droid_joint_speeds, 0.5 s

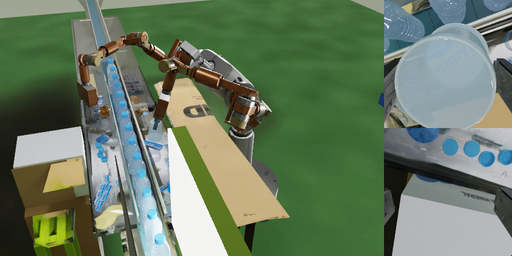R joints -92 -98 116 -38 -14 -89 33, 907 -88 214, 5 8 -100, -13 99 7, 62. L joints 87 -44 -151 -92 75 -83 153, 709 334 333, 32 -4 -95, -48 -87 -13, 51. Base. Camera 1175 1589 1222, -37 -74 -56, -89 45 0

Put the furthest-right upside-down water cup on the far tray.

[0.42, 0.16, -0.15, -0.28, 0.18, -0.24, -0.10, 0.00, 0.14, -0.52, 0.01, 0.84, -0.08, 0.14, 0.14, 0.47, 0.000, 0.000, 0.000]
